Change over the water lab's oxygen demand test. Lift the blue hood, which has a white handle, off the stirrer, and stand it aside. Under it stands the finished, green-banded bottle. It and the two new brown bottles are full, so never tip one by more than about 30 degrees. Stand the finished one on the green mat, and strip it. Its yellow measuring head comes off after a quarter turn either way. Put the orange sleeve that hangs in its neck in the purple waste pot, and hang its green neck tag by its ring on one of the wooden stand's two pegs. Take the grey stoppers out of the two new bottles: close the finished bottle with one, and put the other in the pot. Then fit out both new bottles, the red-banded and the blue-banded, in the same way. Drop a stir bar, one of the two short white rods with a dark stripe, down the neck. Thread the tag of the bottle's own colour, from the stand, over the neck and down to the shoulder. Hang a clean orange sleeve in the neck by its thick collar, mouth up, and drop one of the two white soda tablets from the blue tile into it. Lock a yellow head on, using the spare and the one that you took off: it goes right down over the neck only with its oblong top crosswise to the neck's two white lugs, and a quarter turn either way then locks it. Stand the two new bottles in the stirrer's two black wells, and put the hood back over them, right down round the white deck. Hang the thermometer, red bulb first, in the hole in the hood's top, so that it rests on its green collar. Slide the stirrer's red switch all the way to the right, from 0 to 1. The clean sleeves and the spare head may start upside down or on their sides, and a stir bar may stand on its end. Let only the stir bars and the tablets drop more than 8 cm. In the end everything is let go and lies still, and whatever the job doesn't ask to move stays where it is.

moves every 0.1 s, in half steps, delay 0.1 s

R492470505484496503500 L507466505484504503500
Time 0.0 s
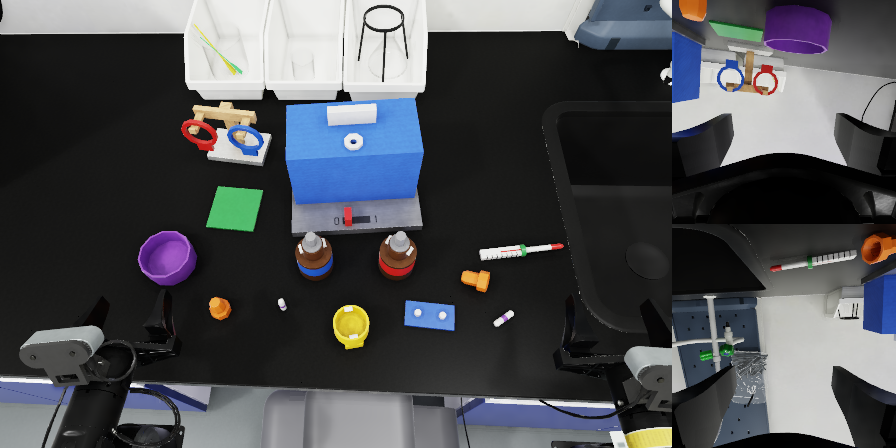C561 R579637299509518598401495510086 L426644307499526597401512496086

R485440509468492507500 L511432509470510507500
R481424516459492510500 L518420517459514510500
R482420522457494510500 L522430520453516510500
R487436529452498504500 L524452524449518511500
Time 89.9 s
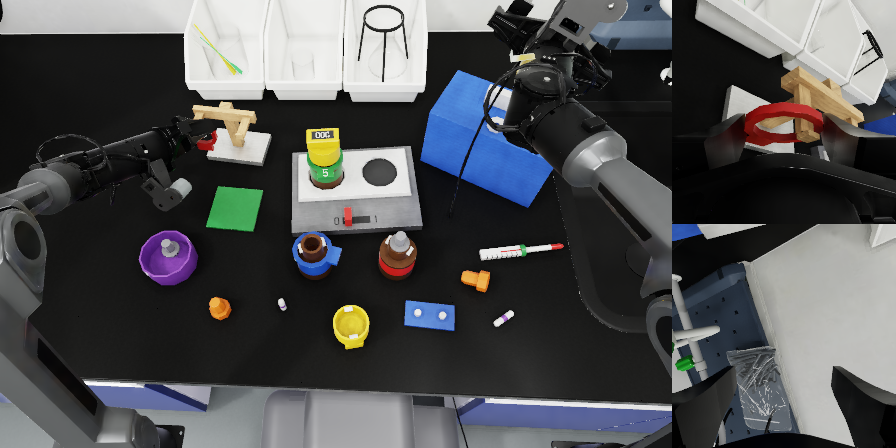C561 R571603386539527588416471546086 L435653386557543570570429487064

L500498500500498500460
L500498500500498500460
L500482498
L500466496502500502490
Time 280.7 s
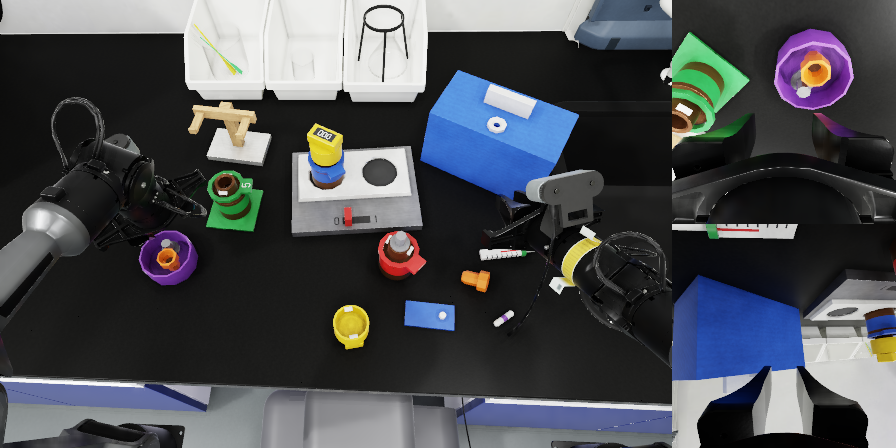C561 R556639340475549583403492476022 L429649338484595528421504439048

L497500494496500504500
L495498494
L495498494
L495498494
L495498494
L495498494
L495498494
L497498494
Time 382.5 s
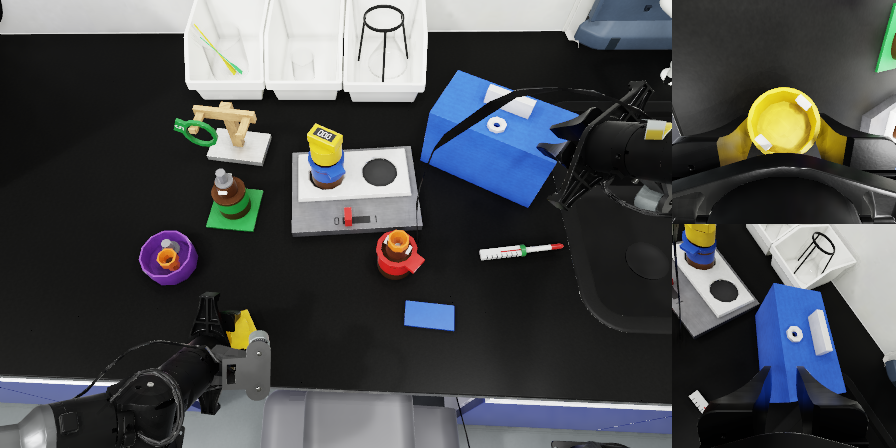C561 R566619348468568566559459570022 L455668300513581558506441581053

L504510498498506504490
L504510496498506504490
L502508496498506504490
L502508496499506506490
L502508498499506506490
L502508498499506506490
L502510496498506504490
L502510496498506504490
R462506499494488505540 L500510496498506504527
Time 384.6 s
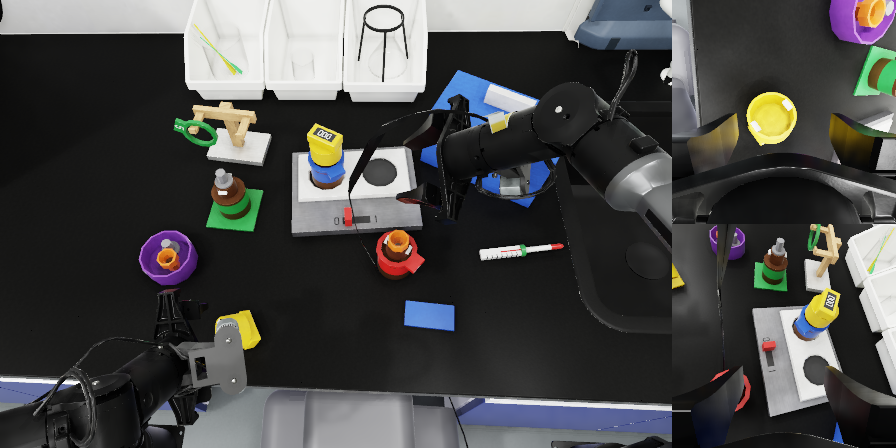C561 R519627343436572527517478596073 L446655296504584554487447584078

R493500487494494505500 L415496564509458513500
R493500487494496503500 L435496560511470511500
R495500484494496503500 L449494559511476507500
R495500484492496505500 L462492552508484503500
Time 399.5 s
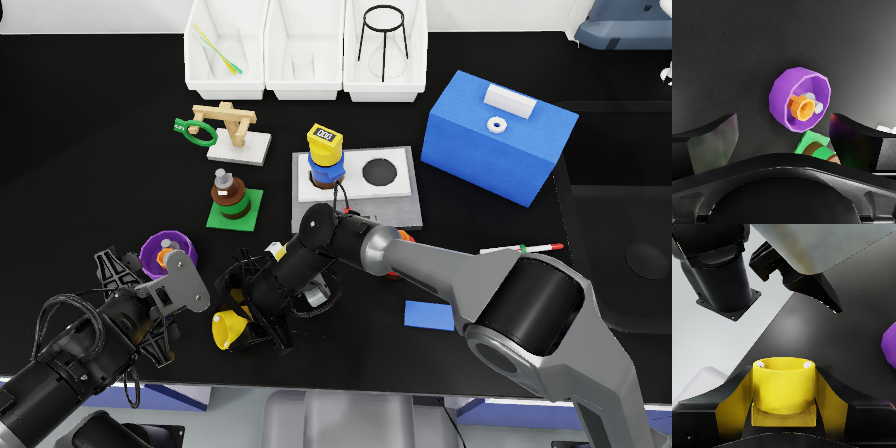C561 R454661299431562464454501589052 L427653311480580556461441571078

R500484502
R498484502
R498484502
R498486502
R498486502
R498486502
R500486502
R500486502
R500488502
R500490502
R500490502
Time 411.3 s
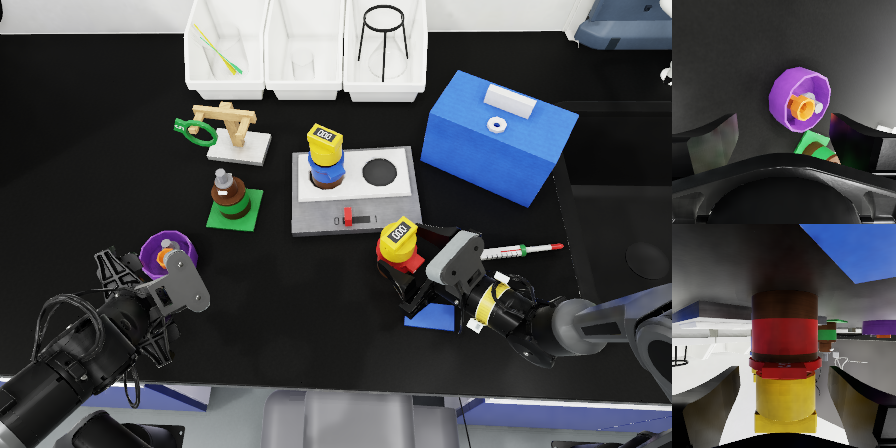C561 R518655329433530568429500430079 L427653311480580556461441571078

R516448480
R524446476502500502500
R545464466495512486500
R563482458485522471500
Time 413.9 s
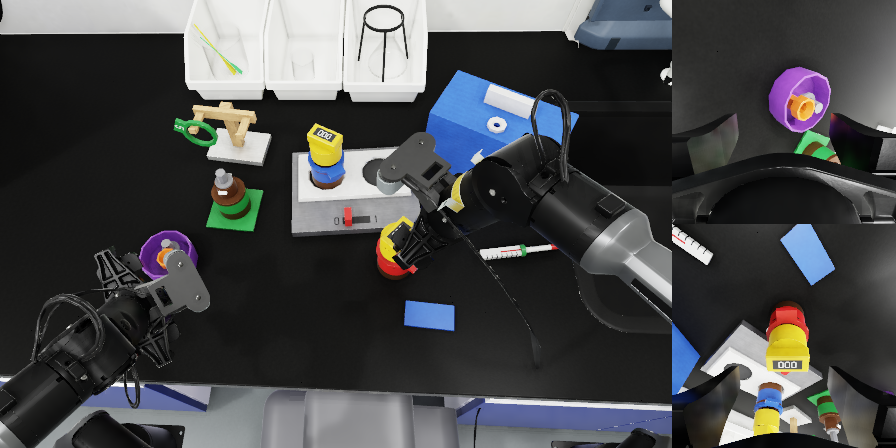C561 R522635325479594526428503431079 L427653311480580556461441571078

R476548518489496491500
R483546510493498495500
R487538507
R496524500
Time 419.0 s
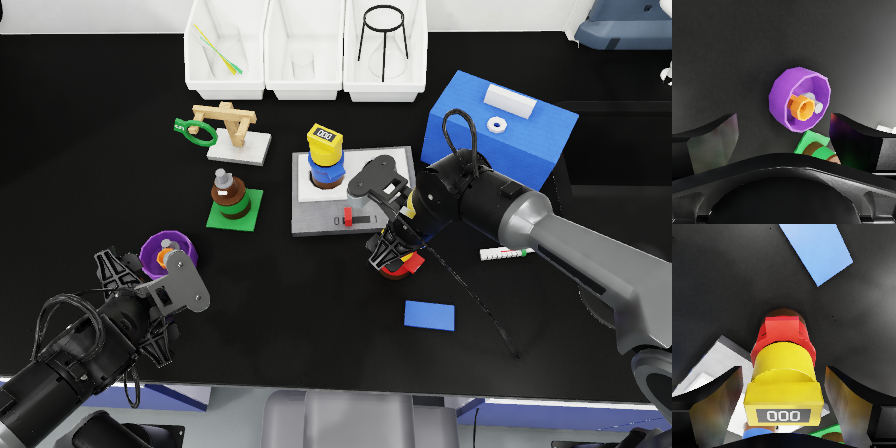C561 R516654330483597519429502430074 L427653311480580556461441571078

R500500500500500500460
R500500500500500500460
R500502500500500500460
R500500500500500500460
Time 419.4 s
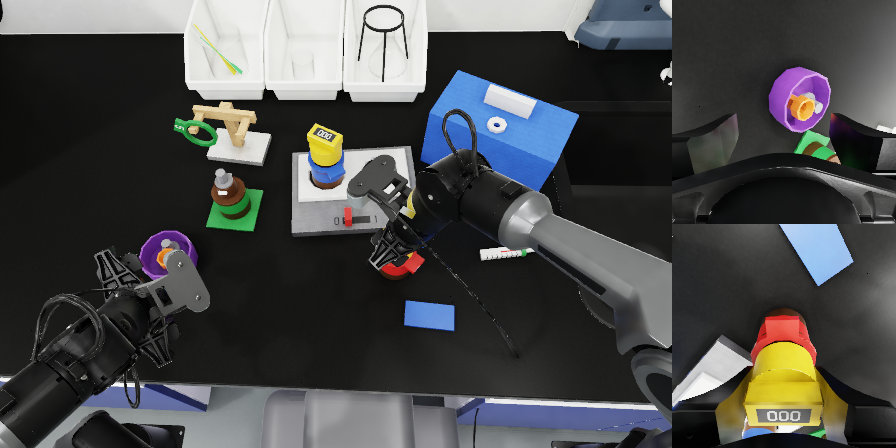C561 R516654330483597519429502430052 L427653311480580556461441571078

R500500500500500500460
R500500500500500500460
R504508496498500498490
R507514491496500496490
R507516491494500497490
R509512493496516496490
R511508493498530496490
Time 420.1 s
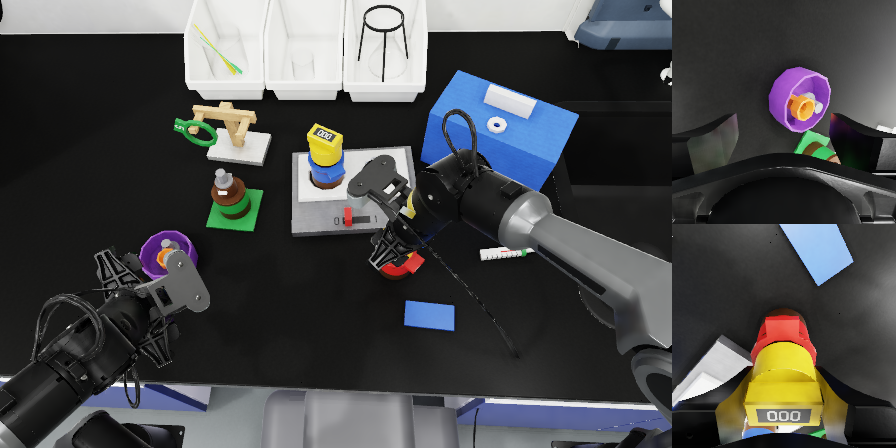C561 R516654330483597519429502430052 L427653311480580556461441571078

R512508495498542496490
R512508495496546496490
R511508493496548496490
R511508493495548494490
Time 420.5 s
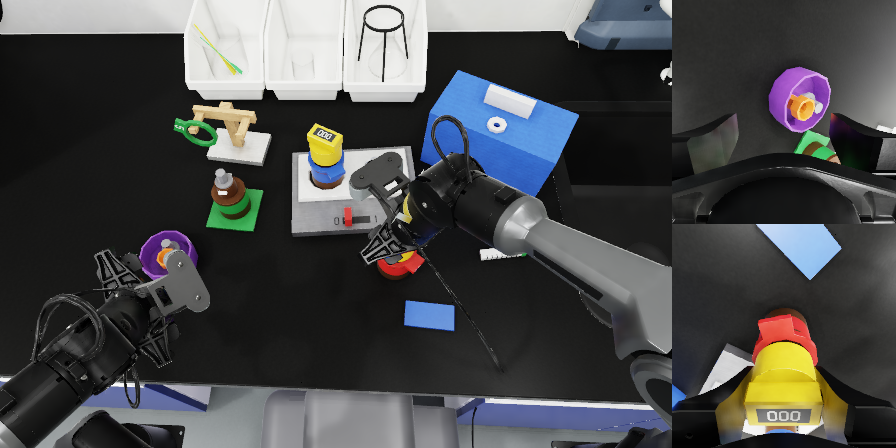C561 R516654331488597522416502446052 L427653311480580556461441571078

R511508493495548494490
R512508495495546492490
R512508495497546492490
R514508495497546492490
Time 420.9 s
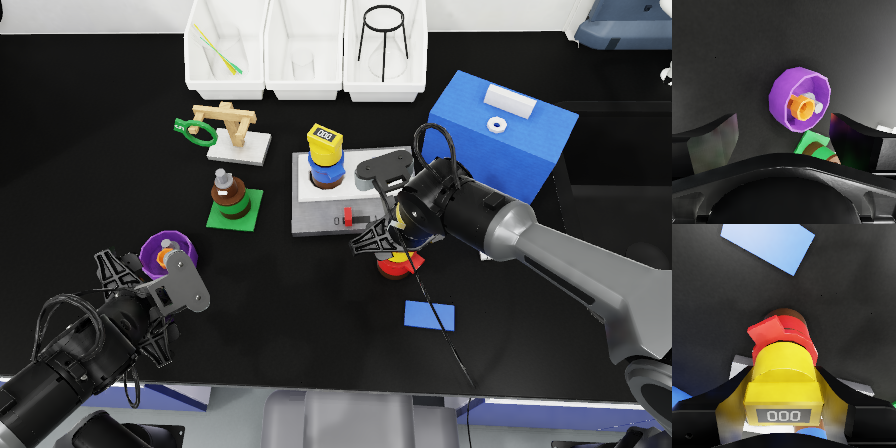C561 R517654331494597524405501470052 L427653311480580556461441571078

R516506495497548494490
R516506497497548492490
R518506496497548492490
R518506496497548492490
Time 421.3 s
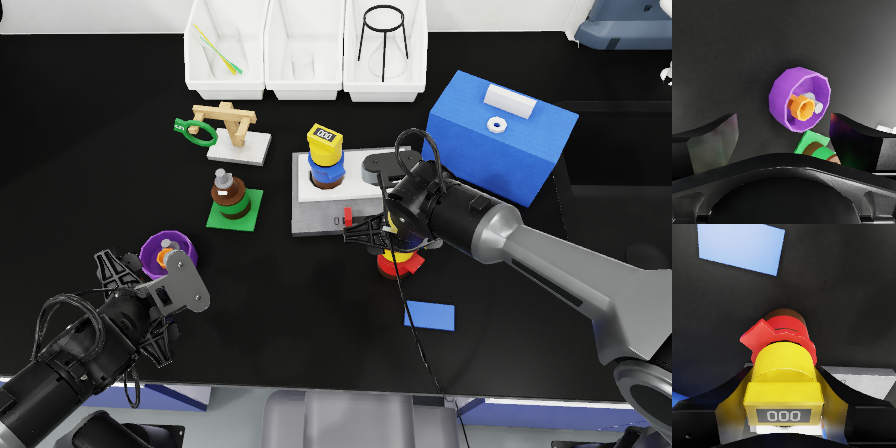C561 R517654331500597525400501495052 L427653311480580556461441571078

R518504494497548492490
R520504494497548490490
R520504494499546490490
R520502494499546490490
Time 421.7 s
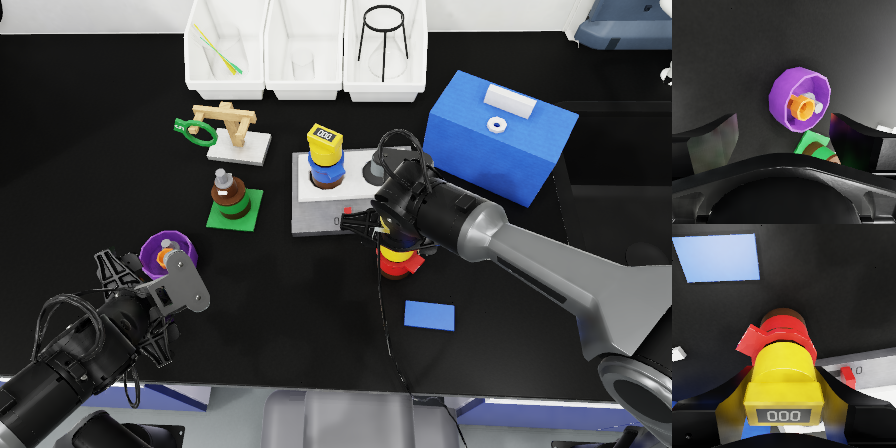C561 R517654331506597524402501521052 L427653311480580556461441571078

R518502494499548490490
R518500494499548490490
R518500494499548494490
R518500494502546496490
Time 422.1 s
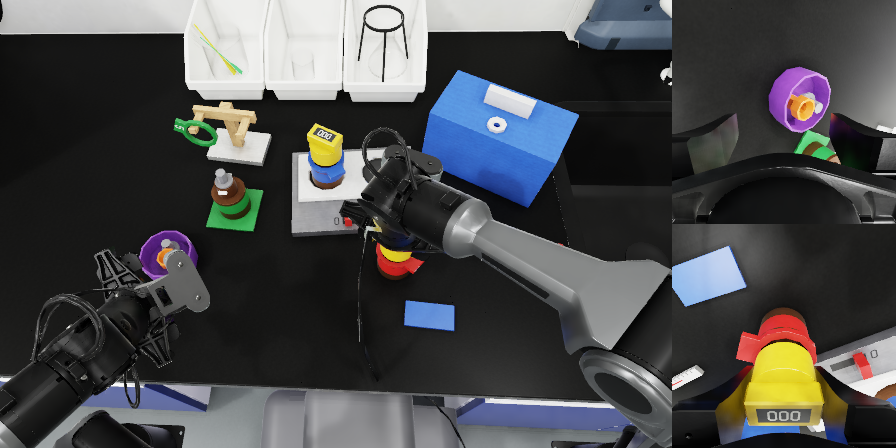C561 R518654331512597522411501545052 L427653311480580556461441571078

R518500494501530494490
R518500494501516492490
R516500497499506490490
R516500497499502490490
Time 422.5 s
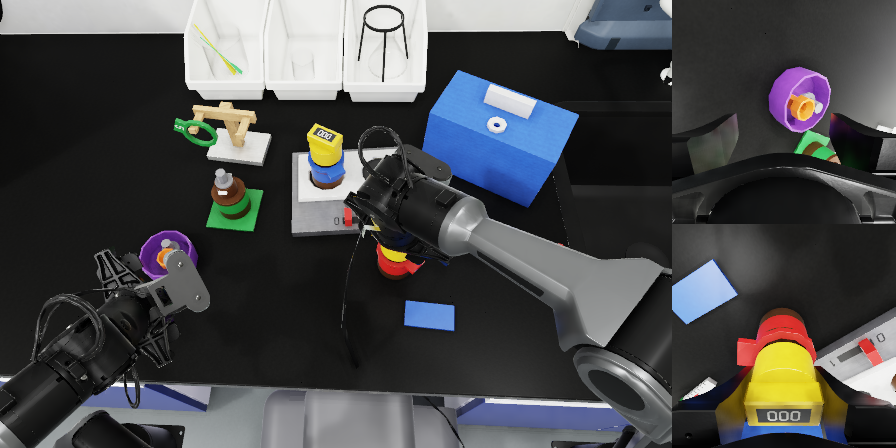C561 R518654331513597521419499559052 L427653311480580556461441571078

R516500497499502490490
R516500497499502490490
R516500497499502490490
R516500497499502490490
R516500497499502490490
R516500497499500490490
R516500497499500492490
R512500497499500494490
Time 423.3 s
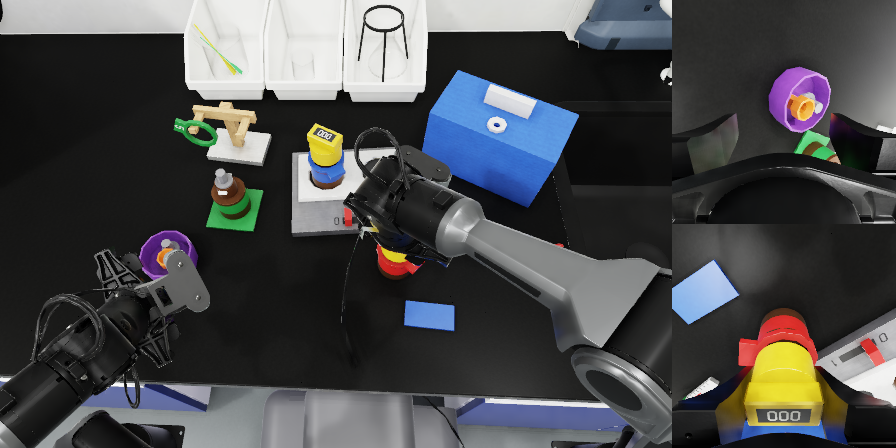C561 R518654330515597521420500560052 L427653311480580556461441571078

R512500499
R512500499
R512500497
R512500497
R512500499
R512500499
R512500497
R512500499
R512500499
R512500499497500494528
R512500497497500494528
R512500499499500494523
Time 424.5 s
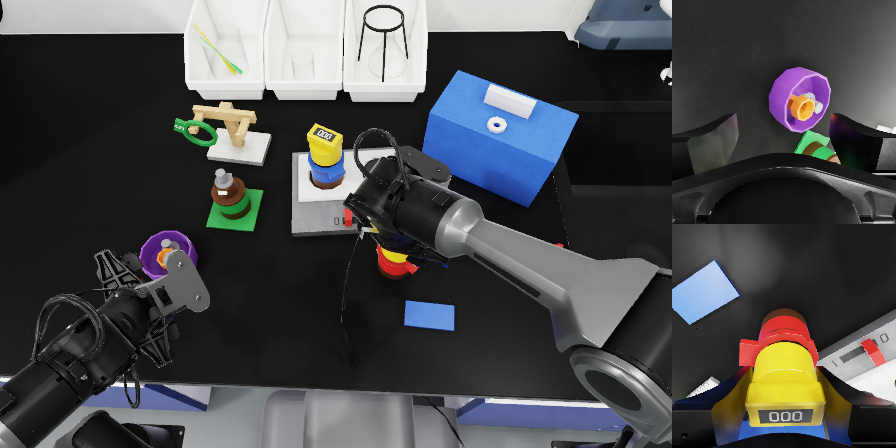C561 R519654330516597520420501560065 L427653311480580556461441571078

R508494501500500498505
R508494501
R508494501
R508494501
R506468501506496501500
R502442504513494507500
R505422512517492511500
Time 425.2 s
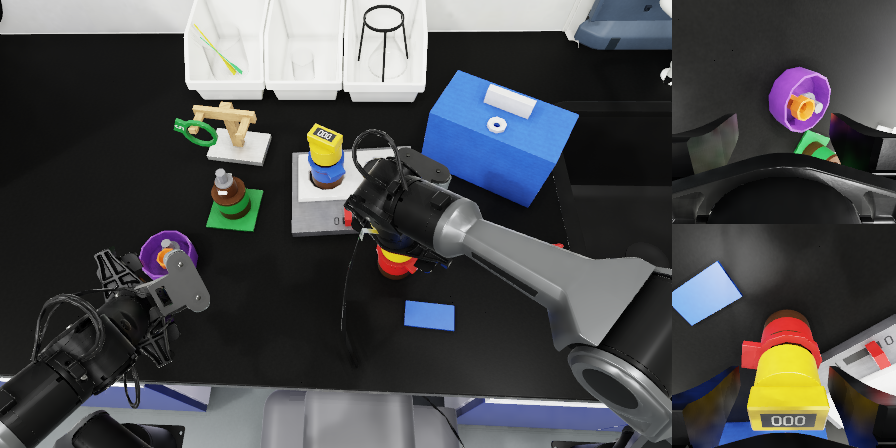C561 R519653330516597520420501560079 L427653311480580556461441571078

R510412519521488510500
R526406542535470509500
R544400564547456512500
R555396573561440509500
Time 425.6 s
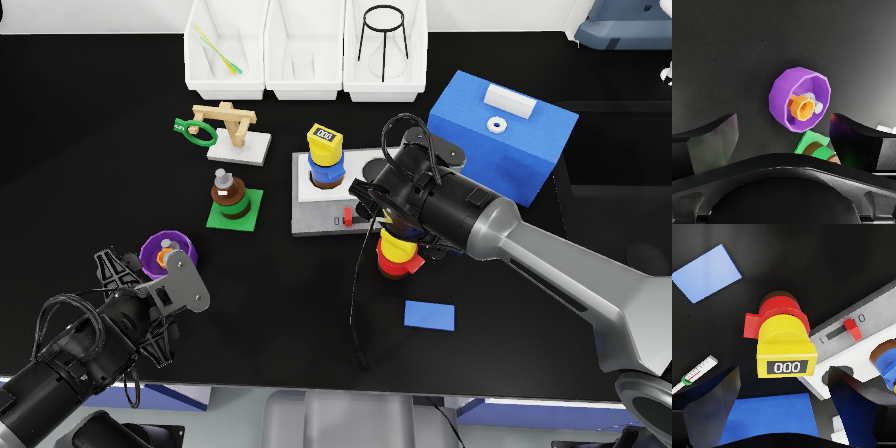C561 R521642332508595531415490552079 L427653311480580556461441571078

R557396573569432504500
R551402552570428494500
R543404534567426486500
R526434504546424478500
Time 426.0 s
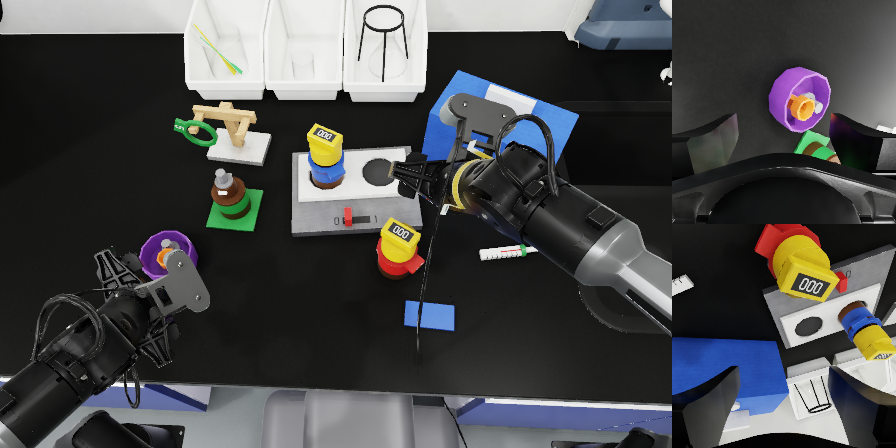C561 R531628340491581558404478515079 L427653311480580556461441571078

R508460481528422471500
R469496465506418477500
R440518459493416485500
R426538462493418491500
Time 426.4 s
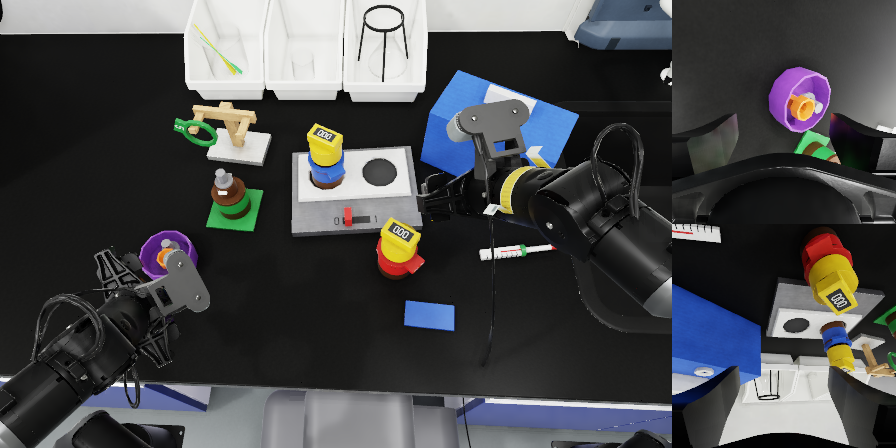C561 R533625334477579557405493471079 L427653311480580556461441571078

R423548469498420498500
R437550488508434501500
R450550498512448505500
R465544513517464507500
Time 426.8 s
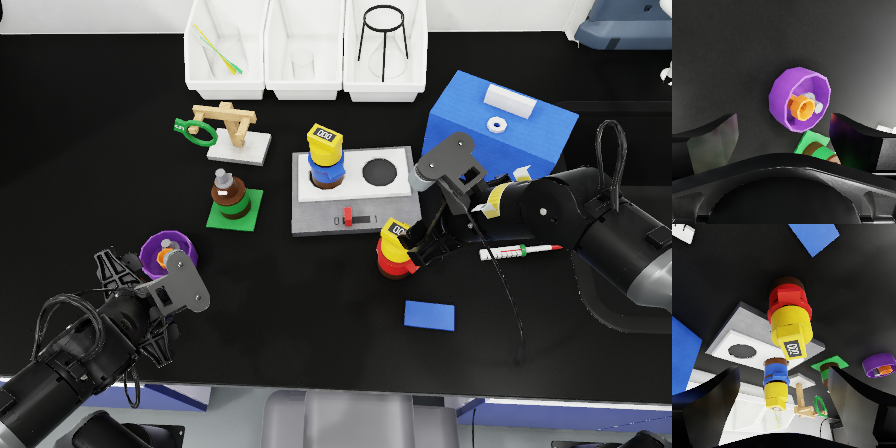C561 R523634326460584538427496432079 L427653311480580556461441571078

R474540522517474507500
R480536524514486505500
R482534524510492505500
R486520521509500505500
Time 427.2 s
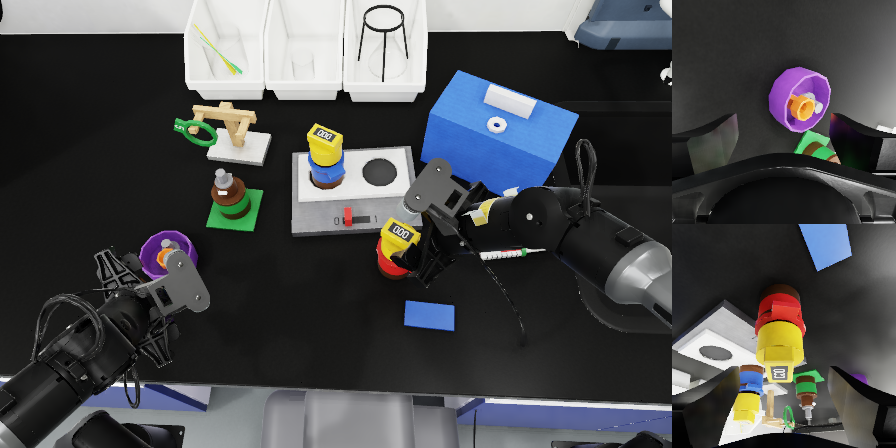C561 R520642326455582534441501419079 L427653311480580556461441571078

R486506519505504508500
R488498519505506510500
R489494517503508510500
R489494517503508510500
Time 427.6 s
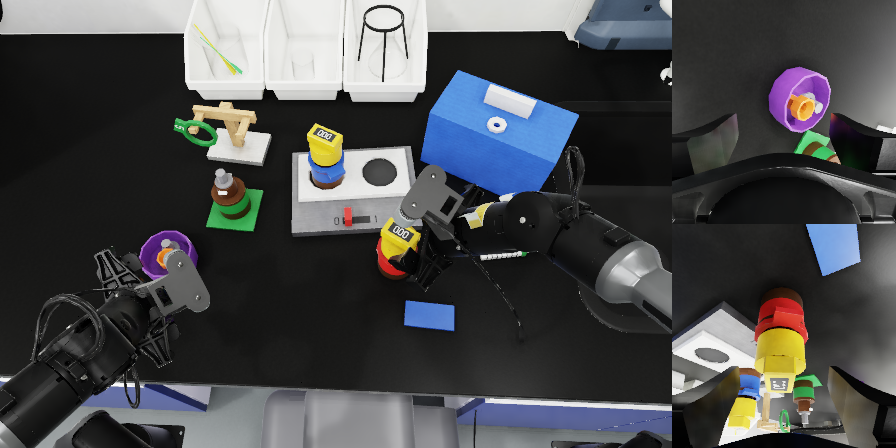C561 R520644326454582534443503418079 L427653311480580556461441571078

R491494517503508508500
R491494517503508508500
R491494517503508508500
R491494517503508508500
R491494517503508508500
R491494517503508508500
R491494517503508508500
R491494515501508508500
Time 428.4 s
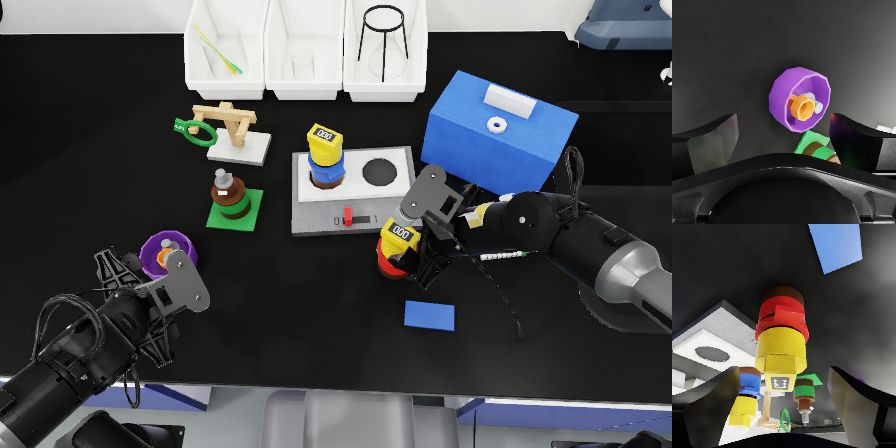C561 R519644327454581535442503418079 L427653311480580556461441571078

R495496509501506506500
R497496506
R498496504
R498496502
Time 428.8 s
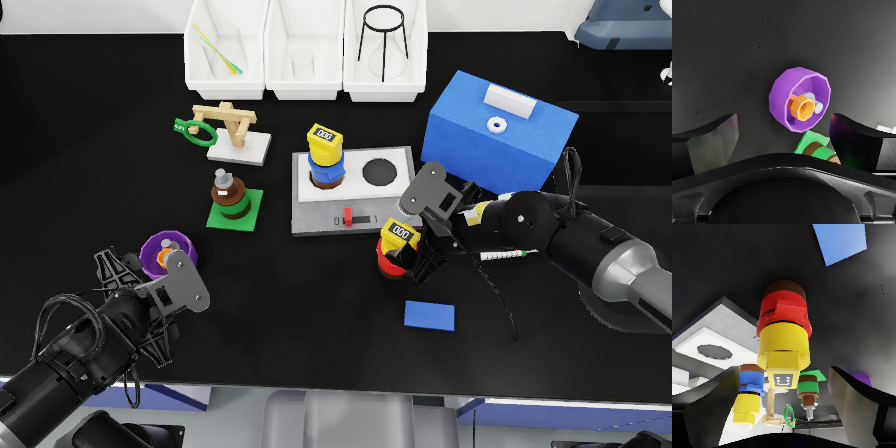C561 R519644328453580537440502420079 L427653311480580556461441571078

R498496502
R498498502
R498496502
R498496502
hold
R498498502
R498498502
hold
R494510503500500502494
R490520503500498502494
R490528503
R490528503
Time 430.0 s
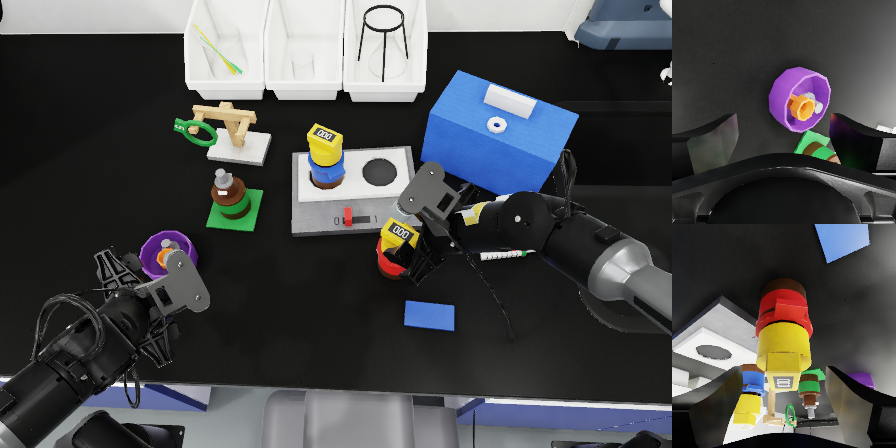C561 R518646329452580537440501420074 L427653311480580556461441571078

R492524503500496500500
R494520503
R496518502
R498518502
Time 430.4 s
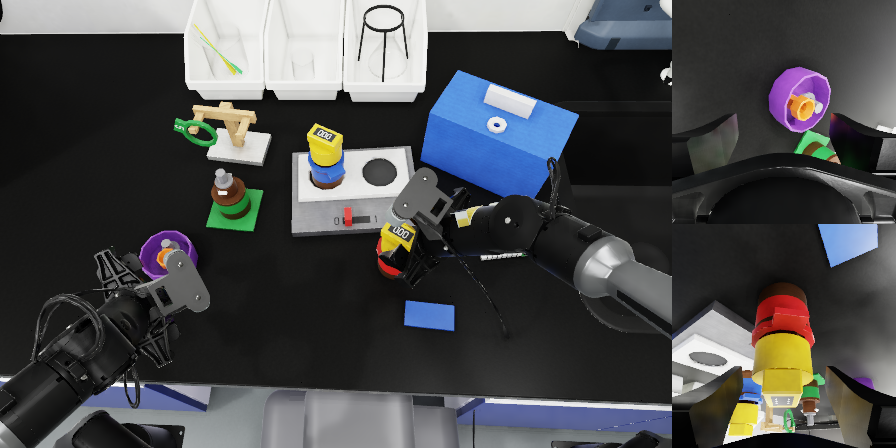C561 R517650329451580536441501419074 L427653311480580556461441571078

R498518500
R498514500
R500508498
R500504496
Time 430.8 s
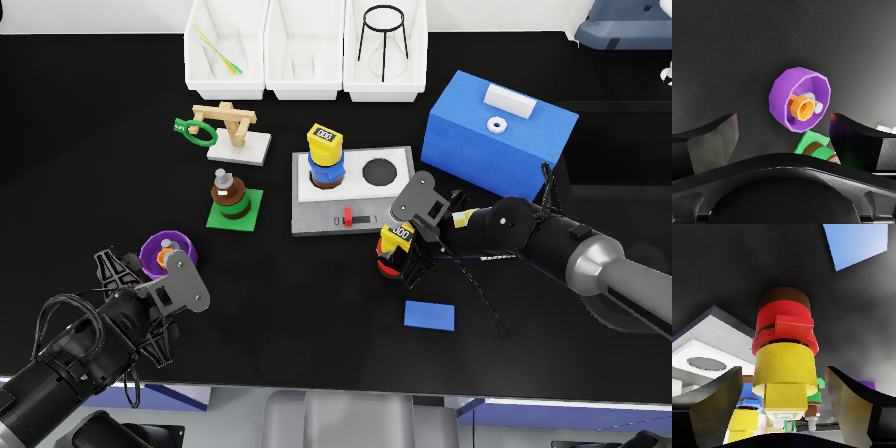C561 R516652330451579537441501420074 L427653311480580556461441571078

R499502494
R499502494
R499500494
R499500494
R499500494
R499500494
R499500494
R499500494
R499500494
R500500496
hold
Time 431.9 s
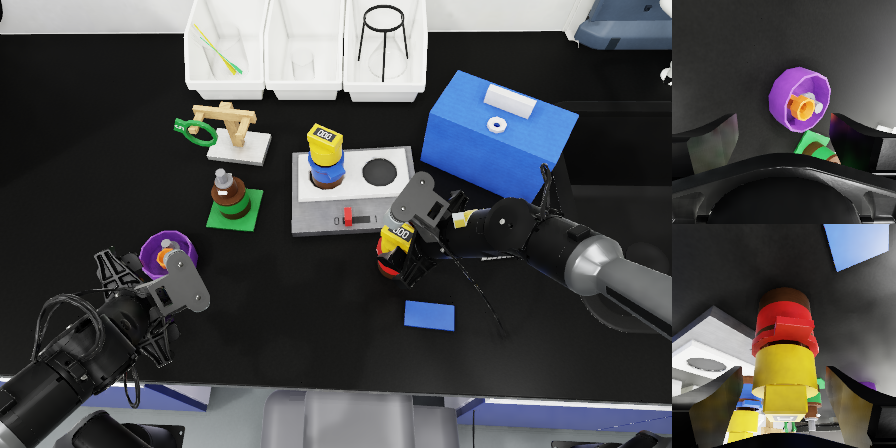C561 R516652330451579537441501419074 L427653311480580556461441571078

hold
hold
hold
R500500498500500498460
R500500500500500498460
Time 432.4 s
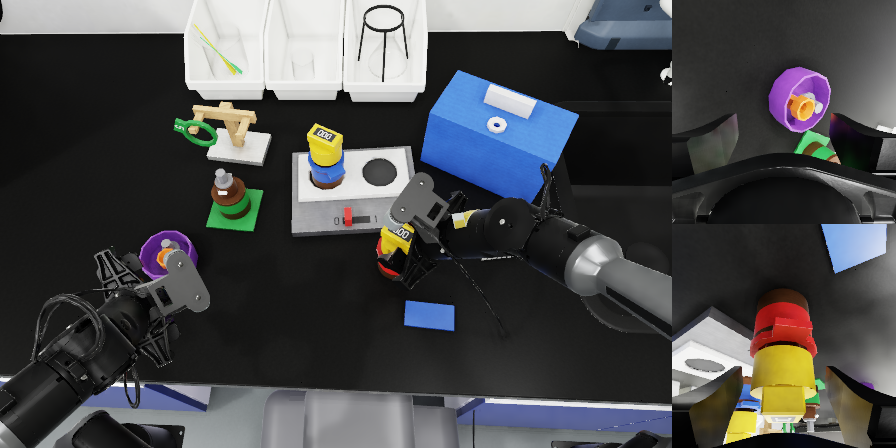C561 R516653330451580536441501419067 L427653311480580556461441571078

R500498500500500500460
R500498500500502500460
R500498500500502500460
R500498502500502500460
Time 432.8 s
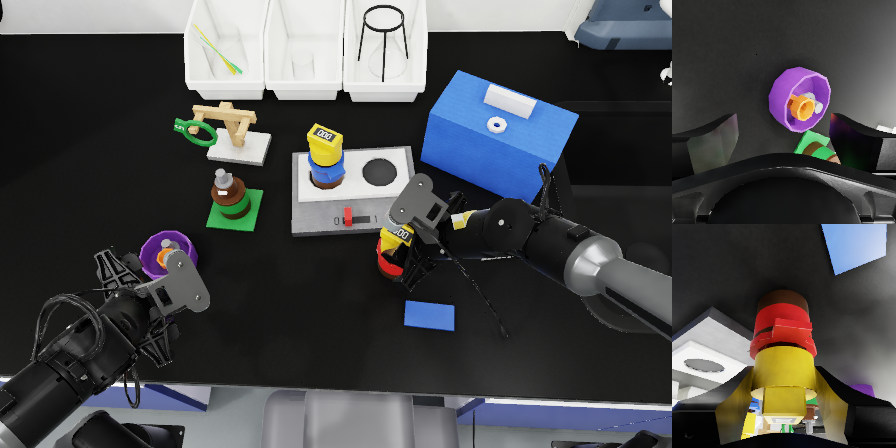C561 R516653330452580536442501419053 L427653311480580556461441571078

R499472508504502504490
R497446514509502505490
R497436514509504505490
R500432518510506505490
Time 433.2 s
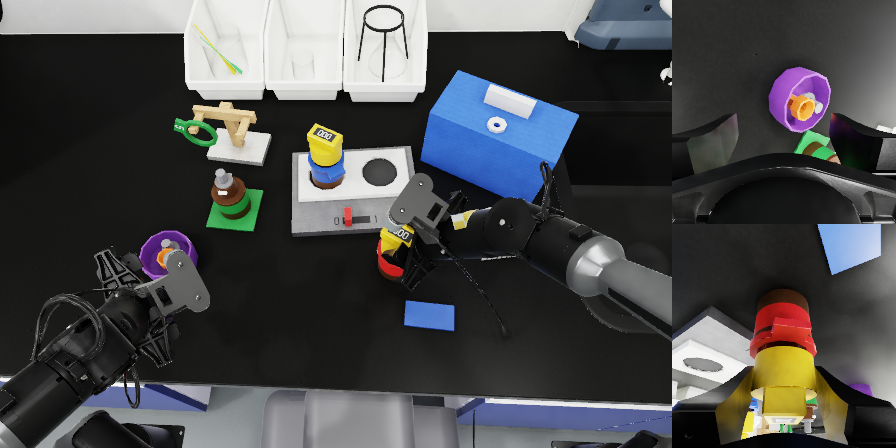C561 R516651329452580535442501418052 L427653311480580556461441571078

R500422522511506507490
R500412522511506507490
R494404549510506505490
R489400577509506505490
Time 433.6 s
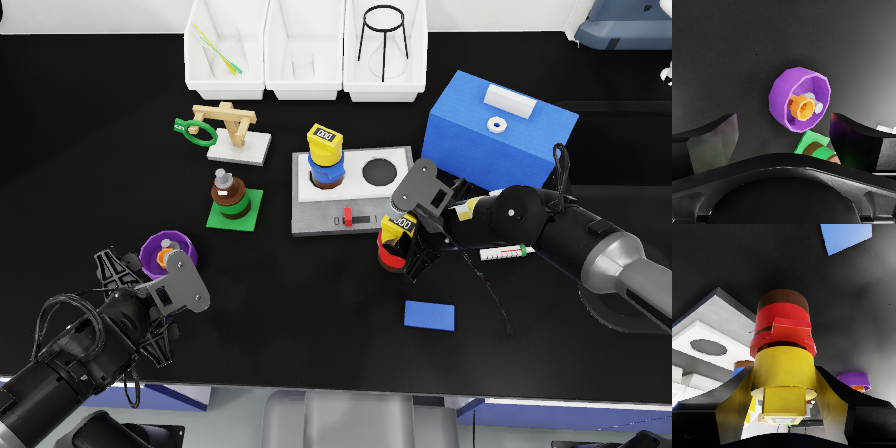C561 R516643330451580536442502418052 L427653311480580556461441571078

R484414596509504505490
R485436602509504505490
R484450596509502505490
R487454598510502505490
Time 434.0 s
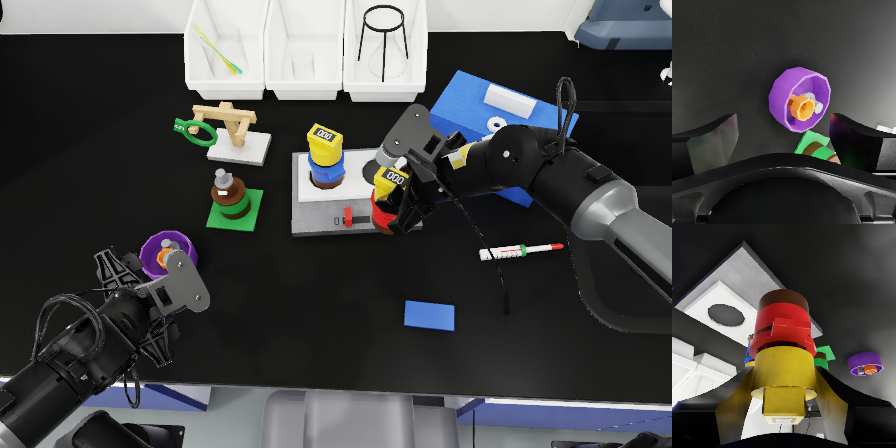C561 R513633342451579536443502418052 L427653311480580556461441571078

R489452601511502507490
R492452595513502507490
R497454597513502507490
R497454597515500509490
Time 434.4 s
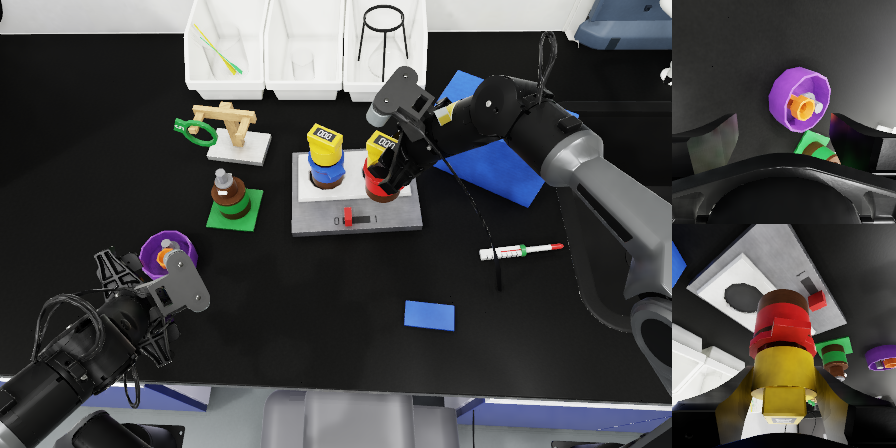C561 R512633356451580535444502417052 L427653311480580556461441571078

R497452581515500509490
R498464572515500509490
R498472566513500511490
R497486554513502511490
